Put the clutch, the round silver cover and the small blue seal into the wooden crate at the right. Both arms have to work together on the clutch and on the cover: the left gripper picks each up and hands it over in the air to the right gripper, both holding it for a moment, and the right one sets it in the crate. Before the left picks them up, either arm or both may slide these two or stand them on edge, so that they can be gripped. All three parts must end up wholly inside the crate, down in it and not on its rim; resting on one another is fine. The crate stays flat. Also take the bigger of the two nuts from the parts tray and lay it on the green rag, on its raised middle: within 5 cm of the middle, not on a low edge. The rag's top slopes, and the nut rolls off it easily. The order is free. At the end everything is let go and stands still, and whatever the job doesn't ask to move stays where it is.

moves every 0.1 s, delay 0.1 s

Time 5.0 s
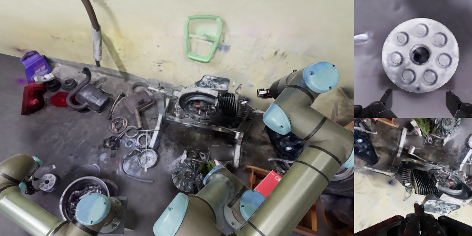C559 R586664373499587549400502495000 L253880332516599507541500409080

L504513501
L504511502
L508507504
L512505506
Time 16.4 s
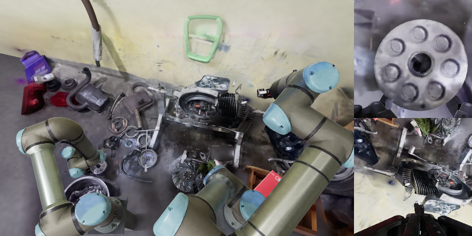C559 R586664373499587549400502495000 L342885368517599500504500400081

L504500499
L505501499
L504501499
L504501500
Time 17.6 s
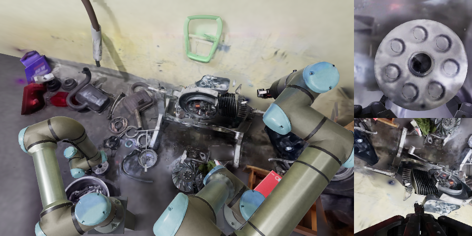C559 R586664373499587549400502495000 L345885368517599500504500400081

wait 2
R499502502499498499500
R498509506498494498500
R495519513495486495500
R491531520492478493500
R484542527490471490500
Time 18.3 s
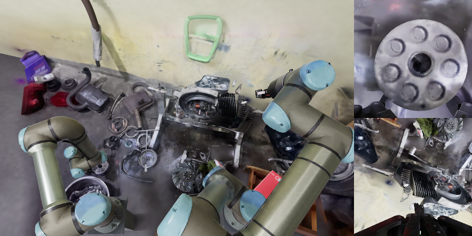C559 R585668376498589546401506484000 L345885368517599500504500400081

R476552531488465488500
R467562533488459486500
R457570534486454485500
R446578531486450483500
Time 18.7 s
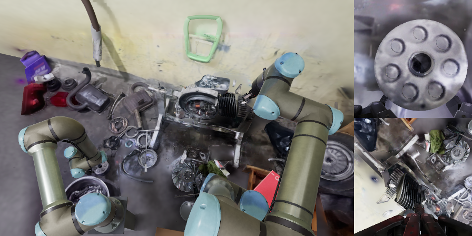C559 R575687387495595531420515442000 L345885368517599500504500400081

R435584526486447482500
R427589517486444482500
R422591508486443482500
R421590497486444482500
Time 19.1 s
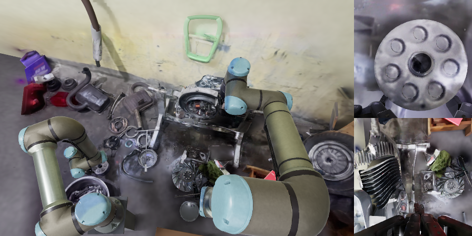C559 R552717395503599514478514404000 L345885368517599500504500400081

R422588486487445482500
R426583477488447482500
R432576471489450483500
R441568467490455485500
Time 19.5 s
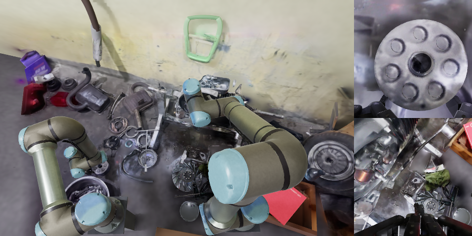C559 R525748389520598506545497411000 L345885368517599500504500400081

R452558466491461487500
R463548469493468489500
R474535475495476491500
R485522484497486494500
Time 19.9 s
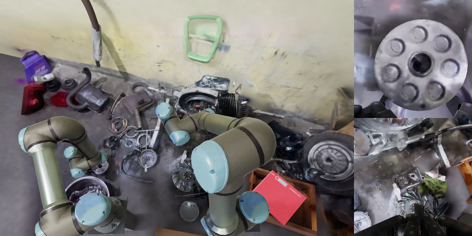C559 R508768377532594509579479442000 L345885368517599500504500400081

R494509493499494497500
R499503498
hold
hold
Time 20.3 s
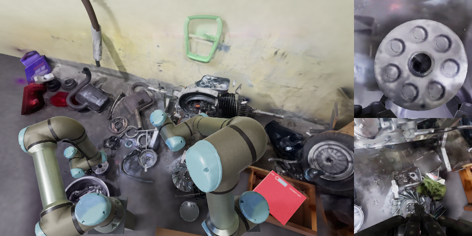C559 R506771374535593511583475449000 L345885368517599500504500400081

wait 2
R496502502500499501500
R487506509499496502500
R472513518498491505500
R456521528498487507500
R442530535498482509500
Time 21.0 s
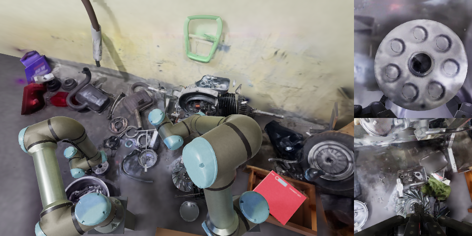C559 R500775378531594512587477456000 L345885368517599500504500400081

R429538541499478510500
R418546543499474512500
R409554542500471513500
R402561538500467514500
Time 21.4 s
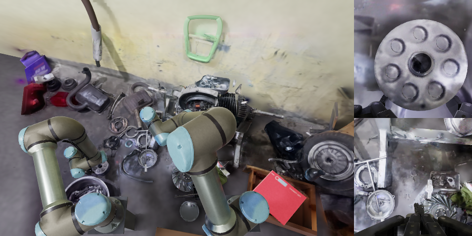C559 R473789391514598516598489482000 L345885368517599500504500400081

R398568532502464515500
R396573525504462515500
R398578515506461515500
R401580504508460515500
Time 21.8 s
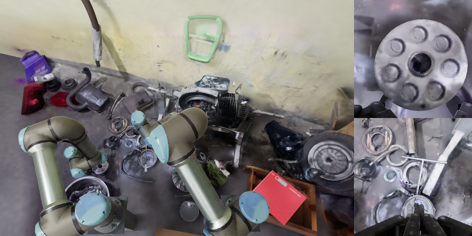C559 R436813401487597519596507527000 L345885368517599500504500400081

R408582492510460515500
R416580481512460515500
R426578470513462514500
R437573462514463513500
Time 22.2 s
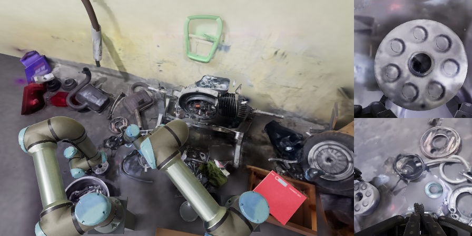C559 R404842397460590517569517571000 L345885368517599500504500400081

R448568456514466513500
R460560454514469512500
R470553453513473511500
R479544455513477510500
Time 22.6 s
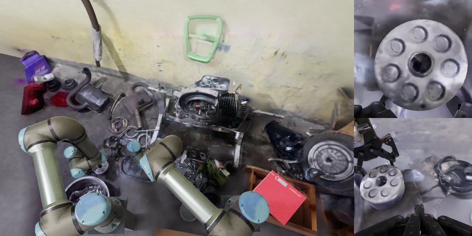C559 R386865381440579511531511594000 L345885368517599500504500400081

R485535461511481508500
R491525470508486506500
R495515481505492504500
R498506491502497502500
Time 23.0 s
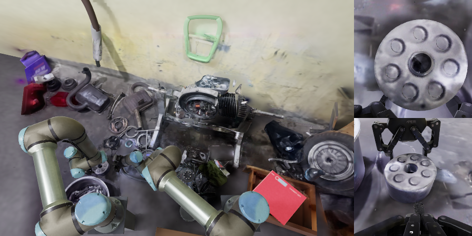C559 R381877368430572505509501600000 L345885368517599500504500400081

R499501498
hold
hold
R499499501
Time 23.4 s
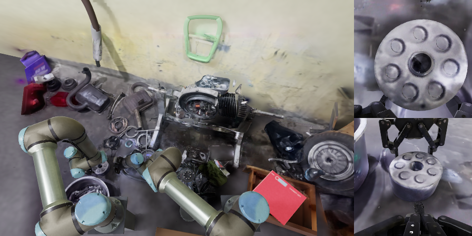C559 R381878367430571505507500600000 L345885368517599500504500400081

R499499501
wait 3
R499501500 L498500500499497499500
R498503500 L495499500498494499500
R496506500 L489498500497489498461
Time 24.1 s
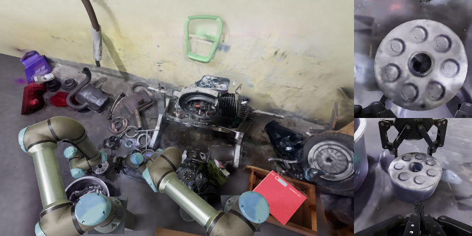C559 R381878367429571505507500600000 L345885368518598500505499400081

R496509498 L485495501496487498462
R497507499 L487496502497490498462
R498508498 L487495503497490498479
R497509499 L486496503497489498495
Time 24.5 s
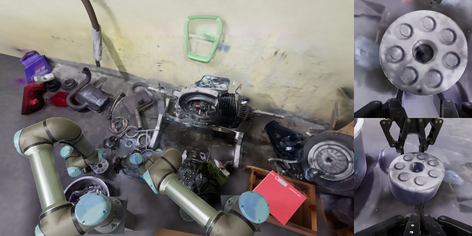C559 R379880367429571505507500600000 L341885367520598498519494402044

R497508499 L487496502497489499500
R497508499 L488496502497488499500
R497509498 L489496502496487498500
R497508498 L489496503497488498500
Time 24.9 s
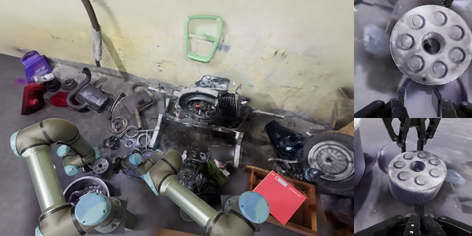C559 R378882367429571505507500600000 L337884367523597497532489406042

R497508498 L493497503496487498500
R496508499 L495498503496485498500
R497508499 L495498503496487498500
R498506499 L496499504496487498500
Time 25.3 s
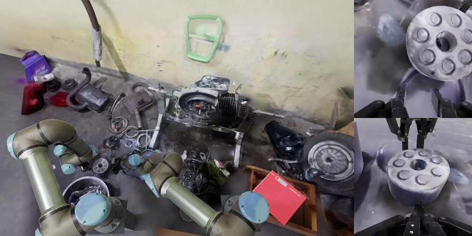C559 R376884367429571505507500600000 L335883368527596496547483414042

R498506498 L497499503495485498500
R497506499 L497499504494480497500
R498505499 L498500503493479496500
R499504499 L497500504493479496500
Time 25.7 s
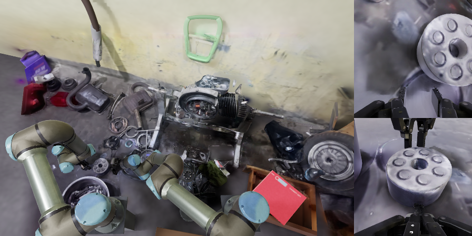C559 R375886367429571505507500600000 L334883369531595496563476426042

R499504499 L497500503493479497500
R499504499 L497500502494480497500
R499503499 L498500502494480497500
R499503498 L498500503493480496500
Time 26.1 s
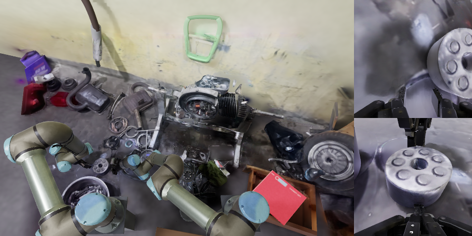C559 R374887367429571505507500600000 L333883370536593497578468446042

R499503498 L498500503493479496500
R500503499 L498501503493479496500
R500502499 L499501501493479497500
R501502499 L501501501493480497500
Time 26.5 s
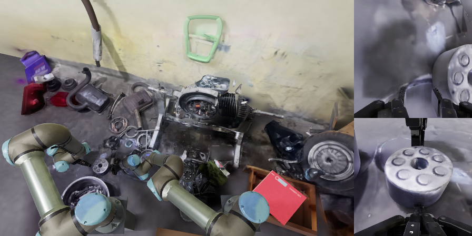C559 R374887367429571505507500600000 L333883371541591499587460471042

R501501499 L502501500494480497500
R501501499 L501502500496487498500
L501502500497489498500
L501502500497491498500
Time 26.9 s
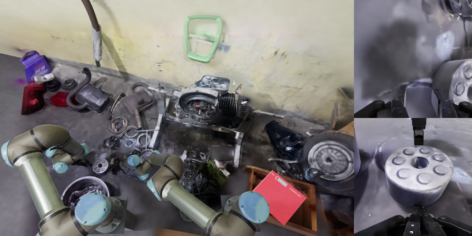C559 R374887367429571505507500600000 L333883372544590502589456493042

L503501499496489498500
L501501500497492499500
L501501499498494499500
L501501500499495499500
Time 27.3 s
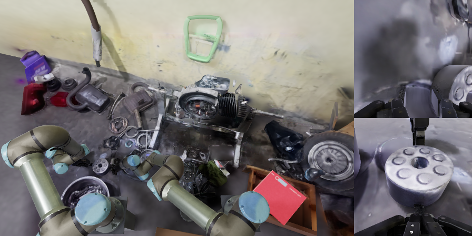C559 R374887367429571505507500600000 L334884372546589504589454505042

L501501500499495499500
L502502500499497500500
L502502499
L501502499
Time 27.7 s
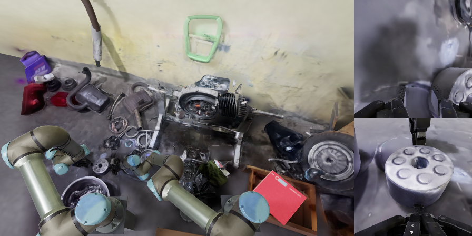C559 R374887367429571505507500600000 L335884372547588505588453509042

L501501500
L502502500
hold
hold
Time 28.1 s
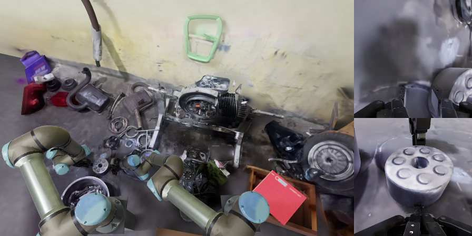C559 R374887367429571505507500600000 L335885372547588505588453509042

L501501499
hold
hold
hold
